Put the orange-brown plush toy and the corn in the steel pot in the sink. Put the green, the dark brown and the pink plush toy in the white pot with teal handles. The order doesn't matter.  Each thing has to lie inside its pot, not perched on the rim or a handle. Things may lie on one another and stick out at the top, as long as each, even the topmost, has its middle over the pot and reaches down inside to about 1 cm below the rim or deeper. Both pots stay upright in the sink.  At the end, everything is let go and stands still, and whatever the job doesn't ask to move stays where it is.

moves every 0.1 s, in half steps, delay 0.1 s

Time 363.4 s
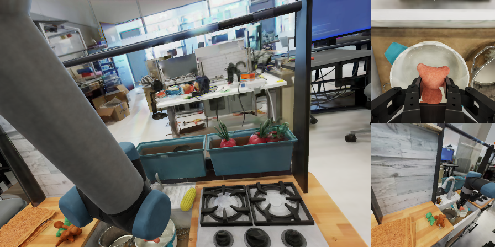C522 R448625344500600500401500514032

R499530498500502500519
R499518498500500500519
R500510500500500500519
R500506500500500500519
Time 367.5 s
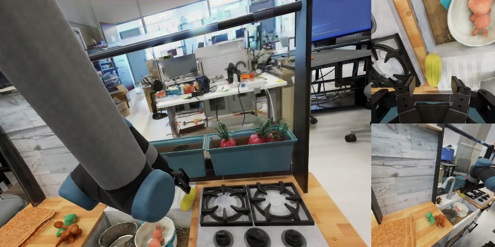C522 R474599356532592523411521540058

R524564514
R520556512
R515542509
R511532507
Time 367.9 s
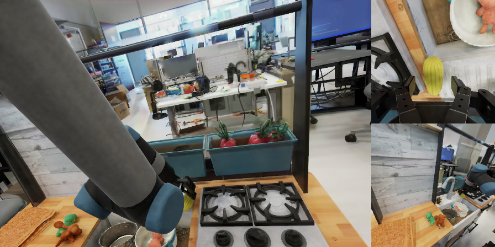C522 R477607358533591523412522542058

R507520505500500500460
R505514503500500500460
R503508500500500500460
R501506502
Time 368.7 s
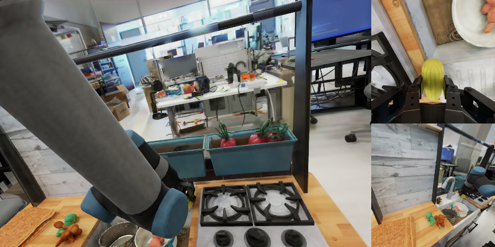C522 R478610359534591523412522542030

R494492489495500507470
R490486477491500512490
R469474458483494524490
R450462446476488531490
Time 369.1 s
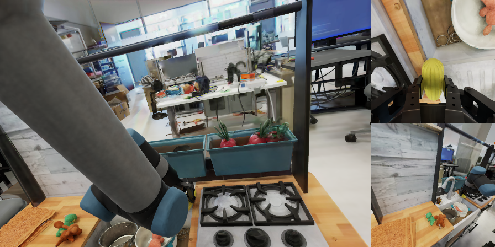C522 R478610358532592521411521542030

R410460451473470531490
R377462460471454528490
R340468471475436523490
R313474482475424520490
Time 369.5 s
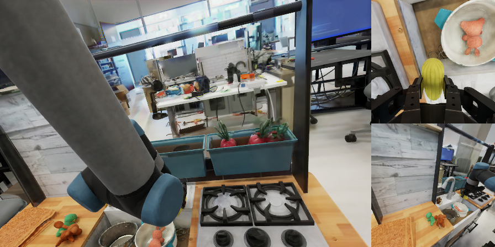C522 R468607351518597514406513530029

R295478488477414516490
R286480493477410516490
R293484495480414513490
R304490496481418512490
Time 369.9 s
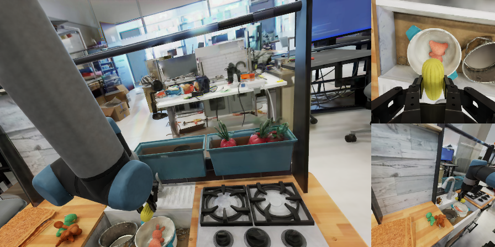C522 R445605349507599507400507496029

R338508498485432510490
R369526499487444510490
R412532501492462506490
R444536503495476504490
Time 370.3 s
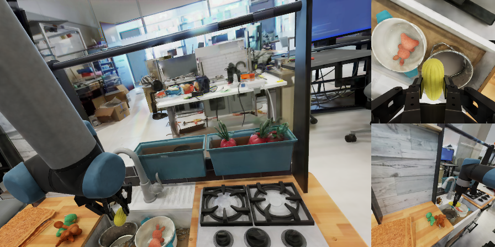C522 R426605348502600502405502468029

R468528502497488502490
R483518501498494501490
R490510500
R494506499
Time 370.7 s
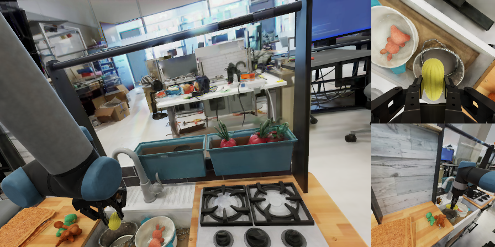C522 R419609348500600500409500459029

R496502501
R496502501
hold
hold
hold
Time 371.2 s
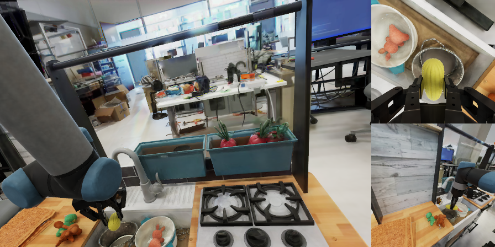C522 R419609348500600500409500459029

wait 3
R501516502
R501532502
R501560502
R501582502
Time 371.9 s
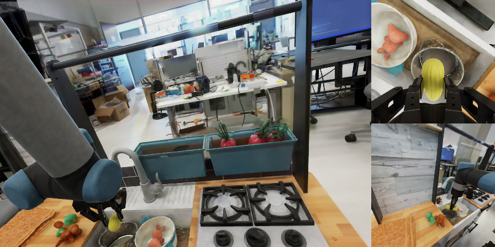C522 R419610348500600500409499459029

R500594500
R500596500
R500586500
R500576500
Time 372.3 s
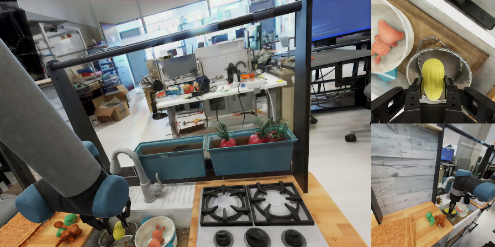C522 R419622349500600500409499459029

R500558500
R500544500
R500528500500500500518
R500516500500500500518
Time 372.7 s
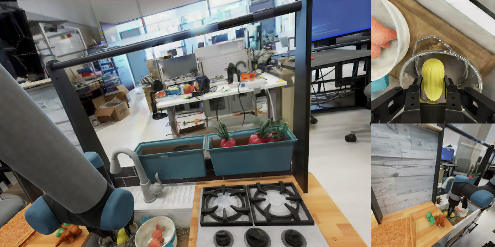C522 R419629349500600500409499459029

R500508500500500500518
R501504502500500500518
R501502502500500500517
hold
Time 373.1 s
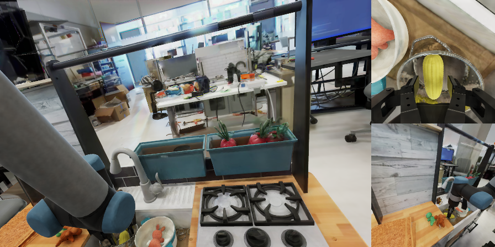C522 R419631349500600499409499459047

hold
R500484500
R500468500
R500432500
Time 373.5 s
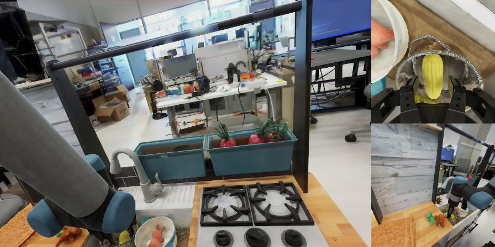C522 R419631348499600499409499459048

R502398503
R497368505
R494348505502498499500
R464352503502494496509
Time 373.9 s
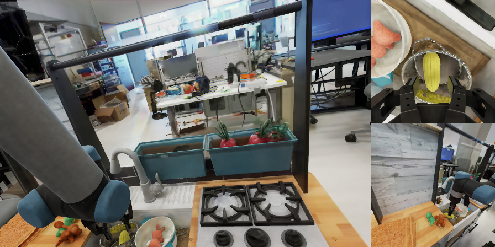C522 R418621348499600499409499459048

R435360498503488495509
R393378493504482492521
R359394489503476490521
R344410486503474490523
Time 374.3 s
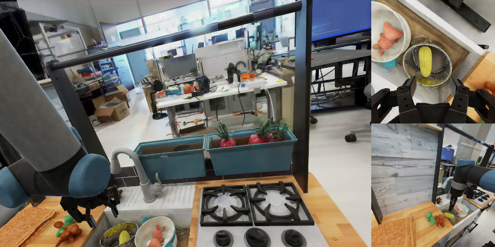C522 R411605347501600499411501455056

R339422486503472490521
R355440487503474490518
R372454489503478490515
R407474495502484493510
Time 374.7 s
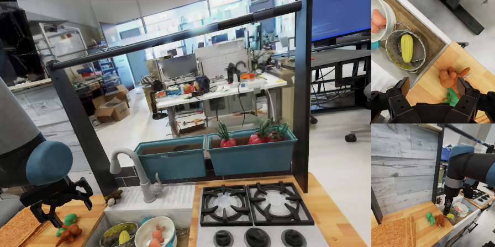C522 R392597345505600500416504445076

R436490499502488496507
R463496501502494496500
R481498505
R490498503
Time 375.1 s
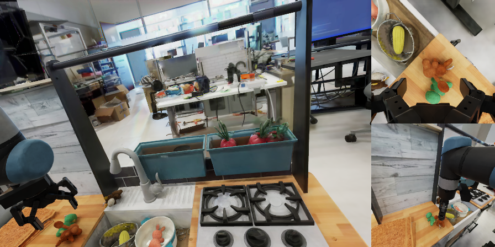C522 R383595344507600501420506441085

R496500501
hold
hold
hold
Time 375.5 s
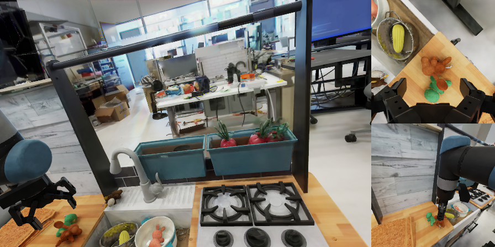C522 R382595344508600501420507440085

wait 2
R503514500500498503500
R503528500500496503500
R504552502501494504500
R504570502501494504500
R505578503502494503500
R505578503
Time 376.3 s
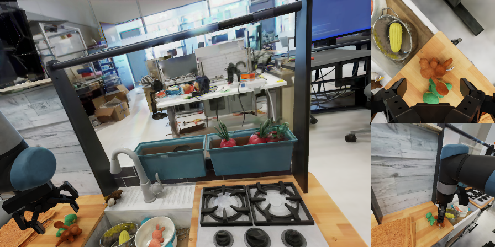C522 R383600344507600502421506439085

R504570502
R504560502
R504546502
R504534502
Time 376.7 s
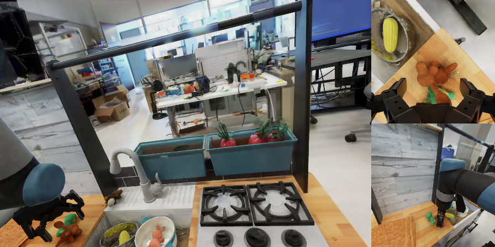C522 R383609344506600503422507438085

R503522500498500501460
R503512500498500501460
R503508500498500501460
R503504500
